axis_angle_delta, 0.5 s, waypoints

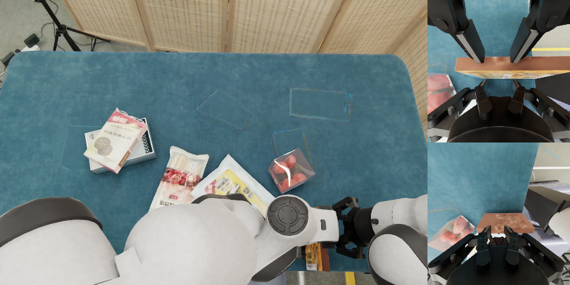R 293 -304 104, 1 38 -93, -100 3 0, 36. L 291 -253 23, -1 -33 -94, -100 2 0, 60. Camera 223 -21 844, 37 1 -93, 3 -100 0

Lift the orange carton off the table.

right position: -0.3 1.5 -0.4; rotation: -0.99 0.17 0.00 2.2; gripper: 3.6
left position: 0.0 0.5 0.0; rotation: -1.00 0.09 -0.04 6.0; gripper: 6.0
